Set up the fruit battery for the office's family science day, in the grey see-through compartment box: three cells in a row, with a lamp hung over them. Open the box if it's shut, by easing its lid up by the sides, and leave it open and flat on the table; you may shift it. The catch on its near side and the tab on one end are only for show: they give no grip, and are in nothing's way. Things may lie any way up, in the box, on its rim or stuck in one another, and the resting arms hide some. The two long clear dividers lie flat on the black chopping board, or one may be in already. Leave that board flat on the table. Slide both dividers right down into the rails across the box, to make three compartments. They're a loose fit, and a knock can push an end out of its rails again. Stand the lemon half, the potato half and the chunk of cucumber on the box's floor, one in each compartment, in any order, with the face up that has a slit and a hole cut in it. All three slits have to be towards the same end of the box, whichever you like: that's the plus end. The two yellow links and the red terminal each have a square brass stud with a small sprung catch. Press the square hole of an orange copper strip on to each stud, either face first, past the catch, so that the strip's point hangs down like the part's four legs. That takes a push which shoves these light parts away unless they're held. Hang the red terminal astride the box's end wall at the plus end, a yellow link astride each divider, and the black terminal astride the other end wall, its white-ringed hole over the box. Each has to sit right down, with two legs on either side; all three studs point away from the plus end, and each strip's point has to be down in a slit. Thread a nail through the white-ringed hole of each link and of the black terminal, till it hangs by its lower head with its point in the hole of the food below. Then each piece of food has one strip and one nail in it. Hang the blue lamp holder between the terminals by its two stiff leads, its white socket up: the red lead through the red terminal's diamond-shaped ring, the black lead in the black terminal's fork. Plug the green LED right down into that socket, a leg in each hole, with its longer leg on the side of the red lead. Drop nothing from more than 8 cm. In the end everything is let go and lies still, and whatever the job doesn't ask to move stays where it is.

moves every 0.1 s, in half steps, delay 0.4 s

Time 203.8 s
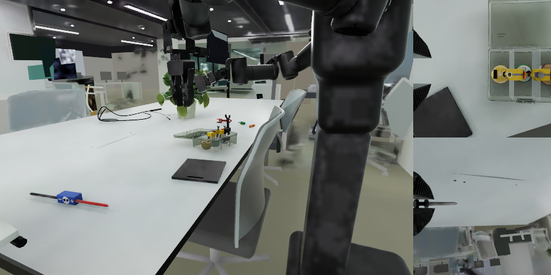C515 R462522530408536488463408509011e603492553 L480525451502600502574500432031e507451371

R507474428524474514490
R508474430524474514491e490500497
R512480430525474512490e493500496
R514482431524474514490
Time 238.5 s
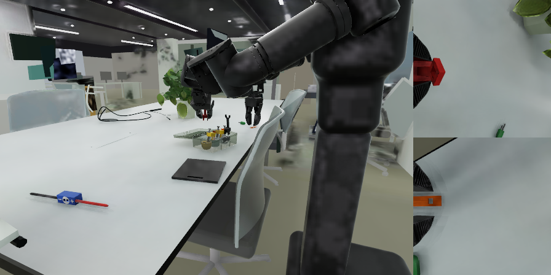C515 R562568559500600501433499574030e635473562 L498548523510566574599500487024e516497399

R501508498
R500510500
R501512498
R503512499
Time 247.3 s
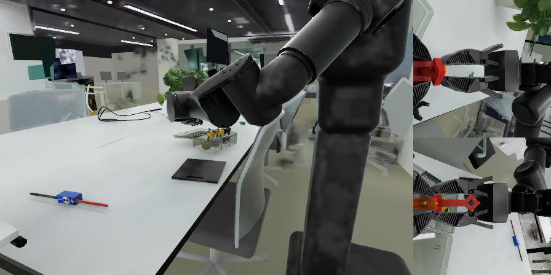C515 R507538498480542411408524532014e605497551 L507541494537526589592476469024e524508365

R502500501
R504498502
R503498504502500501490
R504498506
R502498505
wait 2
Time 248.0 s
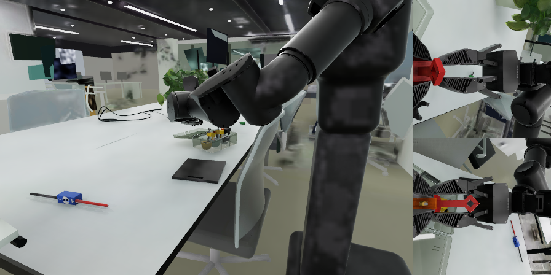C515 R507538497480542411408524532014e604498551 L507541494537526589592476469024e524508365

hold
R501500503500500500514
R499500502500500500509
R499500502500500500507
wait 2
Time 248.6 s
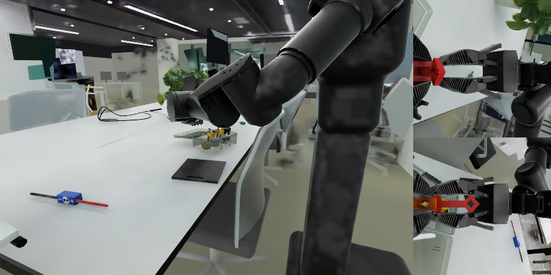C515 R508538498480542412408524532014e605497551 L507541494537525589592476469024e524508365

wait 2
R505490522
R509478545
R513488551510496503512 L492494471495506506490
R518504540519490507512 L486488442491514513490
R520512528519488507509 L480484437491514518490
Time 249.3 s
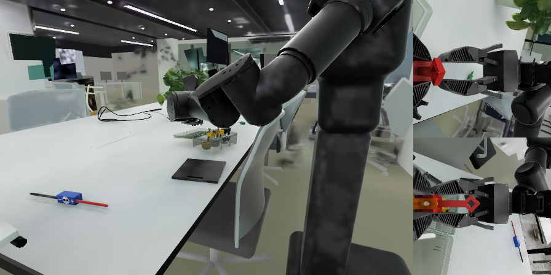C515 R508537499481542411408524531021e605497551 L507541494537525589592476469024e524508364

R520514528519488507500 L484486438491516518490
R521514530521486506500 L485488435489518517490
R520512528520488505500 L482488442492516516490
R520510528519488507500 L481492444492516516490
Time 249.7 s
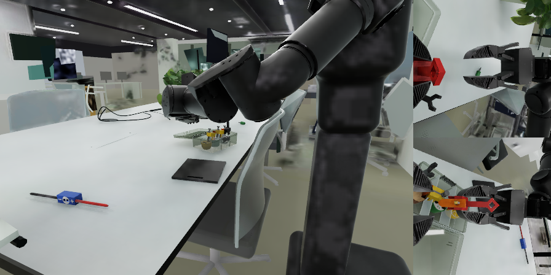C515 R511536508484549414406518529031e607494554 L505540487541531586591480464024e522504361

R523514531521486508500 L480496437489516517490
R520512528519488507500 L476496441489514517490
R520512528519488507500 L474508445491516518490
R524514532523486507500 L472520444491518518490e499496497
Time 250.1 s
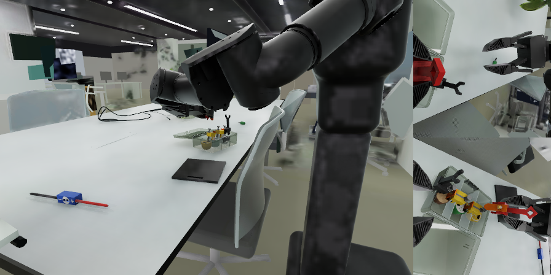C515 R515539514488561421403510522032e608491555 L502538474547542578588487454024e520497355

R520512528520488505500 L472522453491514513490e500500500
R519510525517488506500 L484530501493512514490
R522514529521488508500 L495546538491516518490
R520512528519488507500 L506544546491518513490
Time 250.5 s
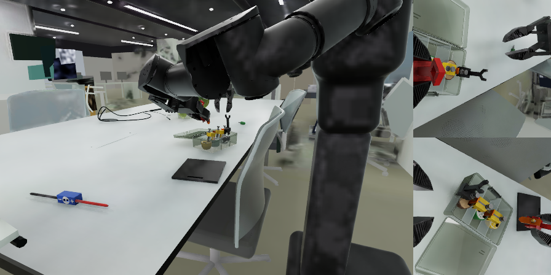C515 R520542520492571430401502514032e610489557 L498539461550554568582494443024e519493352

R523512531521486508500 L500522522495508506490
R529518541527482509500 L496504507
R529518545530482511500
R528518543529482510500
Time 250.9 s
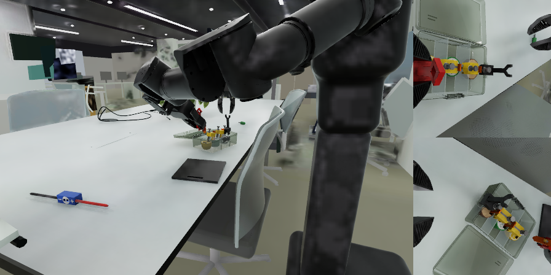C515 R524544527493580441400495505032e613486558 L495547462550564558576499435024e517494357

R531516542529482510500
R531518542529482510500
R532518540529480510500e532492503
R532520540529480510500
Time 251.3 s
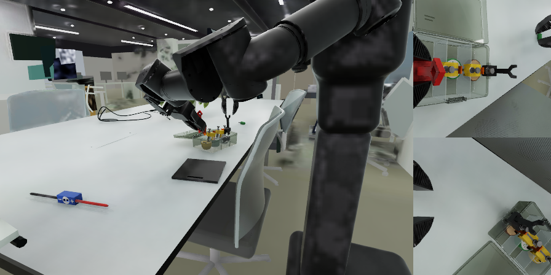C515 R529548536494590457401489490032e618483560 L495548463551565556575500433024e516495361

R529518541528482511500
R531518542529482510500
R533520541528482507500
R534520539527480509500
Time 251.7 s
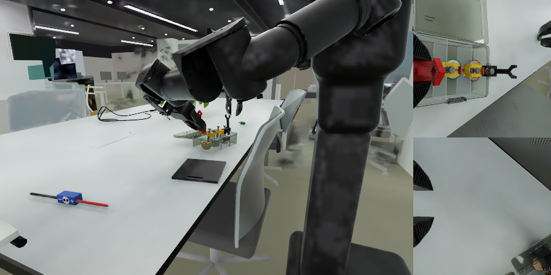C515 R535552546491597478405485474032e624480561 L495548463550565556575500434024e516495361

R534520539529480510500
R534520539530482508500
R533520536527482509500
R532520538527482509500
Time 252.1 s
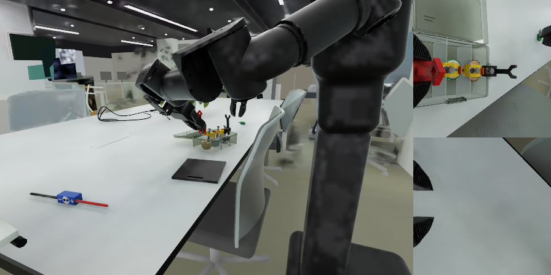C515 R540554554486599495410485460032e630476562 L495548463550565556575500433024e516495361

R523514520516490503500
R520514514513490502500
R518512522517488506500
R524514523517490506500
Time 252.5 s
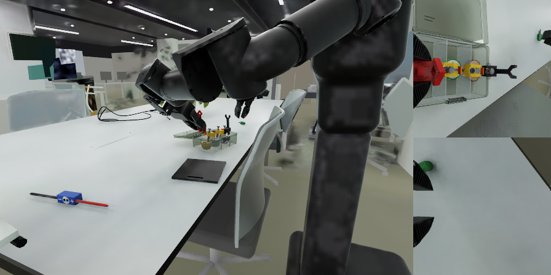C515 R546558565476596517418489443032e638470562 L495548463550565556575500433024e516495361

R516510508508494502500
R513510506506494501500
R510508512508494502500
R515510510508494502500
